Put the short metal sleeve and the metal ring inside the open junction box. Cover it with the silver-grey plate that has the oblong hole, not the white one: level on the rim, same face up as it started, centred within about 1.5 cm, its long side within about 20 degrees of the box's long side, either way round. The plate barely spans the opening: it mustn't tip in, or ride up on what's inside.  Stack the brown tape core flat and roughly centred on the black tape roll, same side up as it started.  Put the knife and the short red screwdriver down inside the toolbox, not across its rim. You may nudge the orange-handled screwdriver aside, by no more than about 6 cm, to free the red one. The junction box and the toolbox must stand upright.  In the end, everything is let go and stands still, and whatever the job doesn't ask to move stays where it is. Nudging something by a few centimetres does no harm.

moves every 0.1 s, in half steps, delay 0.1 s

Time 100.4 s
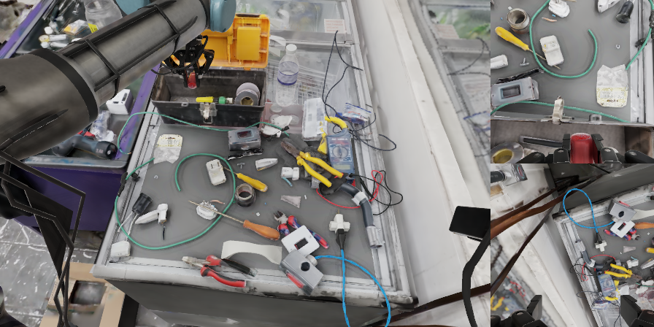C556 R578591285518588545408499539087 L464653422501599489400501498027

L465500537505498503490
L483502520
L490504509
L495504504
L496504501
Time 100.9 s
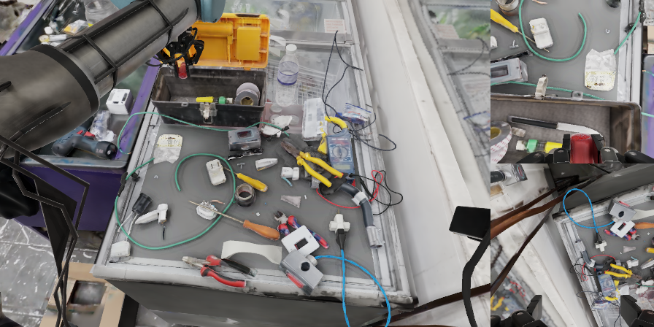C556 R578591285518588545408499539087 L460652427500600491400500497027

L498504501
hold
hold
hold
hold
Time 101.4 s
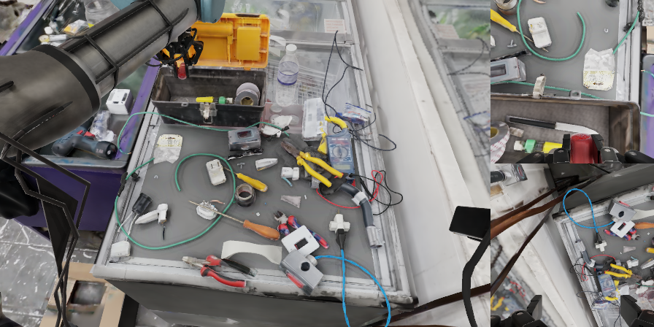C556 R578591285518588545408499539087 L460653427500600491400500497027

hold
L502512499
L502524499
L500534500
L500544500
L500546500
L500548500
L500548500
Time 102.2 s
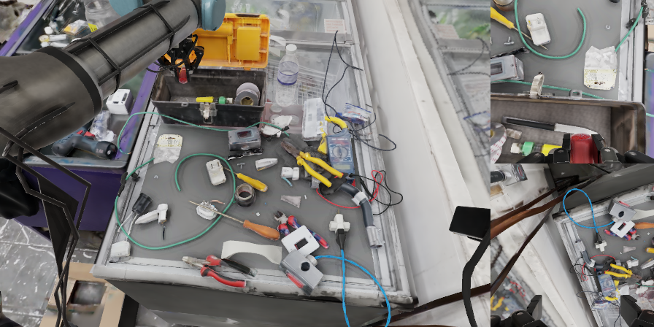C556 R578591285518588545408499539087 L460658427500600491400500497027

L502550499
L501550498
L501548498
L499544498
L500542500
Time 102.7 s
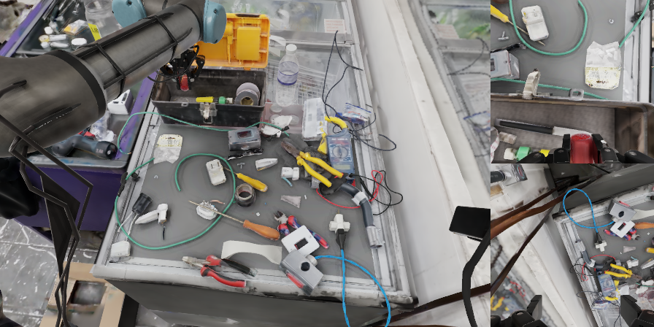C556 R578591285518588545408499539087 L460665427500600491400500497027

L500538500
L500538500
L500540500
L502544499
L502546499
